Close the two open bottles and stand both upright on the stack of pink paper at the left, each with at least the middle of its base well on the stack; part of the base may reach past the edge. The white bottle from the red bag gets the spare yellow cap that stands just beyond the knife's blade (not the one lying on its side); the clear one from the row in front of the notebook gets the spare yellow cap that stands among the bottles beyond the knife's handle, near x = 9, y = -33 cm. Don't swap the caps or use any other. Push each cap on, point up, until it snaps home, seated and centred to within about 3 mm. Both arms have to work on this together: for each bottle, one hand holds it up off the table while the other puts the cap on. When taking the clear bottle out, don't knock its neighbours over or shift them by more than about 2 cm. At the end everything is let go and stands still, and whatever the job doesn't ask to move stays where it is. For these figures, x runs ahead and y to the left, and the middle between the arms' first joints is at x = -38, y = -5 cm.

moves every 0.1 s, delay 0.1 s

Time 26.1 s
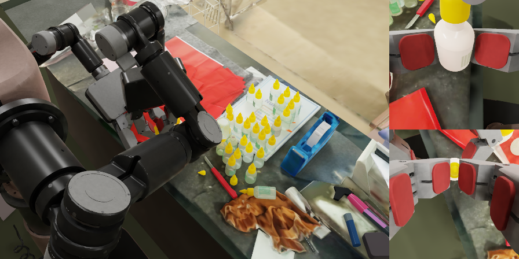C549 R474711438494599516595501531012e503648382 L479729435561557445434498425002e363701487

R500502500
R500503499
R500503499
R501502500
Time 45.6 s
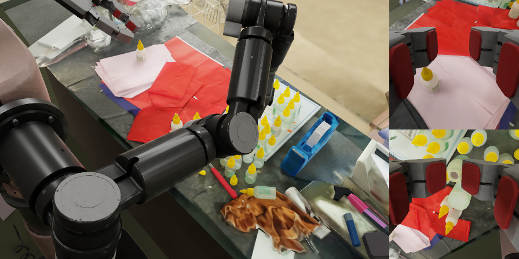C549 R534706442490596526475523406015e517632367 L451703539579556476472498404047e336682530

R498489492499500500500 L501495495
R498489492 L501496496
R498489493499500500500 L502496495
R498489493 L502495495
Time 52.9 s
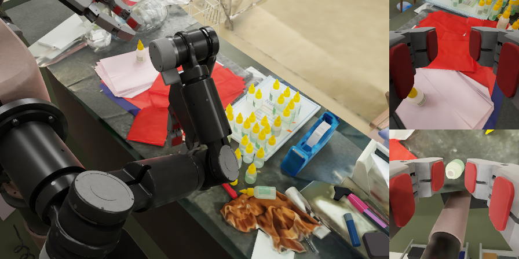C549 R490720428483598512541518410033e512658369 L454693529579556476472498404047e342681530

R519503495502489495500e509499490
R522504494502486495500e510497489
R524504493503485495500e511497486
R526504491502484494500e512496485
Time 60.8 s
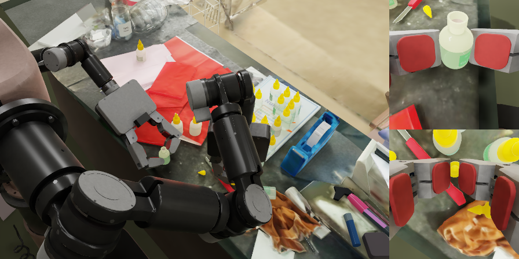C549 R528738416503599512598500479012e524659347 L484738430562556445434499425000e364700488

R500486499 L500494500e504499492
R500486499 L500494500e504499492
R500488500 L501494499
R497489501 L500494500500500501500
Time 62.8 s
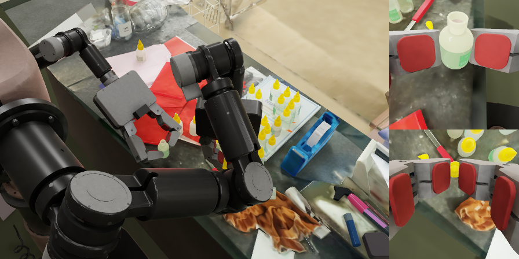C549 R521720417503599513598500479012e524651354 L484730430561558445434498425000e368698486

R498498500 L500498500
R498498500
R498498500
R498498501 L501499500
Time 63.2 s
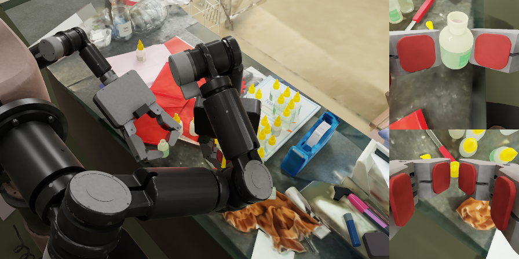C549 R520719417503599513598500479012e524650354 L484730430561558445434498425000e368698486

R498498501
R499498500 L500499500
R499498500
R498499500 L500499500
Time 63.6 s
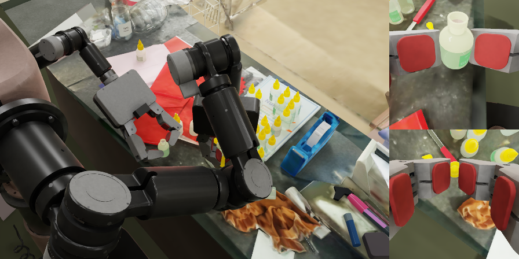C549 R520718417503599513598500479012e524650355 L484730430561558445434498425000e369698486

R498499500
R499498500 L500499500
R499498501
R499498501e498504503 L500499500
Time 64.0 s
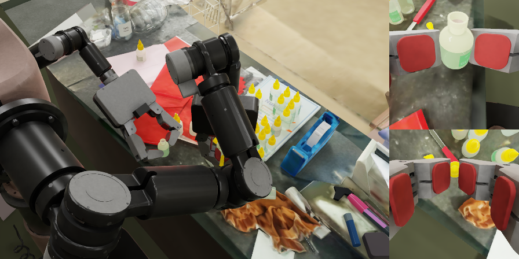C549 R519717417503599513598500480012e524649355 L484729430561558445434498425000e369698486

R499499500e498505502
hold
hold
hold
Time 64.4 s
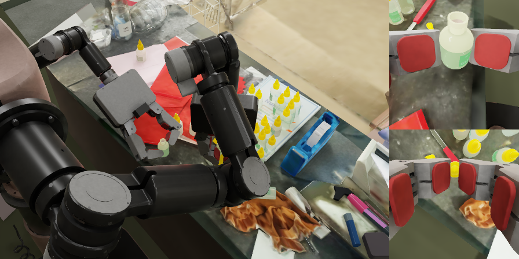C549 R519717417503599513598500479012e522650357 L484729430561558445434498425000e369698486

R490499503500498501500e498501504
R466494510500493502500e490501519
R441487517500486502500e480499534
R427481518500481501500e472496543
R428479513501481499500e468494542
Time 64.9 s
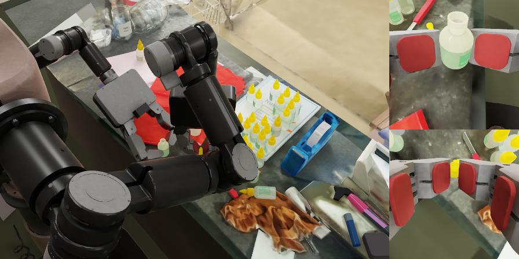C549 R501713422499599512600502494012e517650366 L484729430561558445434498425000e369698486

R440481508501484499500e470494534
R464487504501489499500e480495521
R486494502501496499500e492498508
R497499501
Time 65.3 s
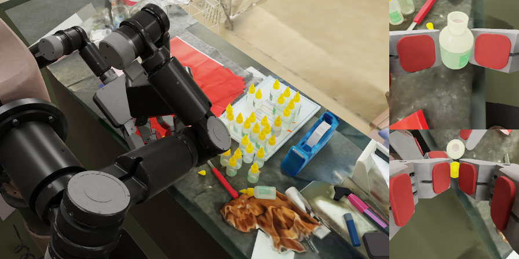C549 R480706425498599513599500513012e507648378 L484729430561558445434498425000e369698486

hold
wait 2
R499503507e498500502
R497509522e492500507
R498510524e491500508
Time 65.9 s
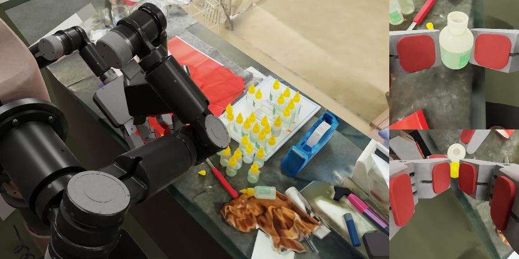C549 R480707428498599513599500514012e506648379 L484729430561558445434498425000e369698486

R499505511e496500504
R500501502
hold
hold
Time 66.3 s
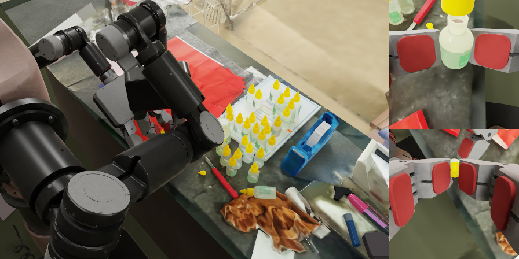C549 R479709433498599513599500514012e504648381 L484729430561558445434498425000e369698486

hold
R500501500
R500502500
R500502500
R500502500
hold
R500502499e495507502
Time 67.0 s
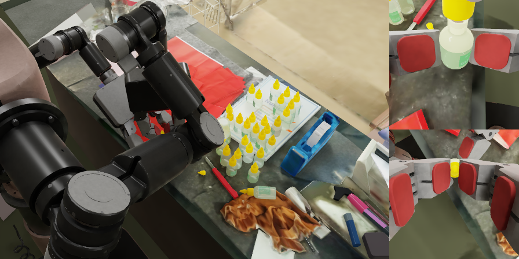C549 R479710432498599513599500514012e504648381 L484729430561558445434498425000e369698486

R500502500e495508502
R498502500
R499503500
R500503500
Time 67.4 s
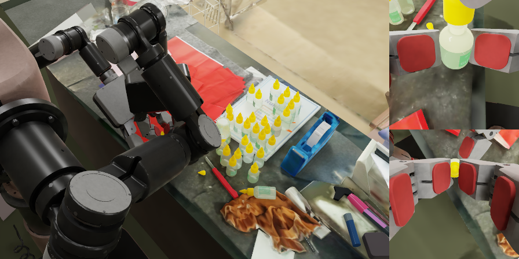C549 R479711432498599513599500514012e503650381 L484729430561558445434498425000e369698486

R500502500
R500502500
R500502500
R500502500
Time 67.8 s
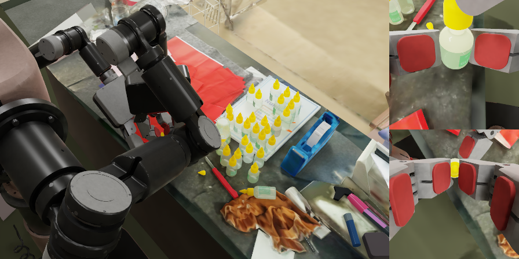C549 R479712432498599513599500514012e503651381 L484729430561558445434498425000e369698486

R500503500
R500503500
R500502500e496506501
R500502500e496506502
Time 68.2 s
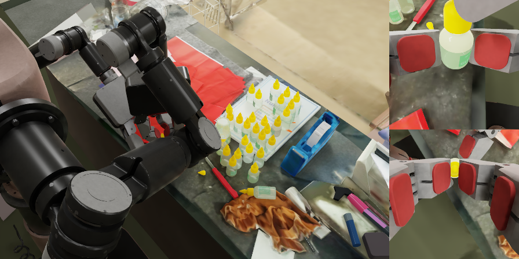C549 R479713433498599513599500514012e503652381 L484729430561558446434498425000e369698486

R499503500
R500503500
R500502499
R500502499
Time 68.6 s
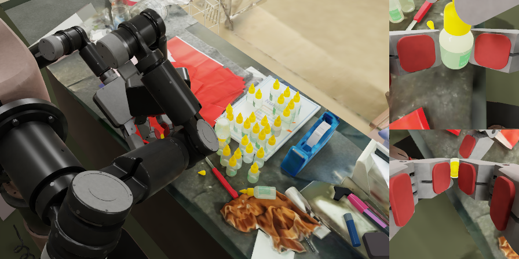C549 R479714433498599514599500514012e502654381 L484730430560558446434498425000e369698486

R500503500
R500503500
R500502500
R500502500
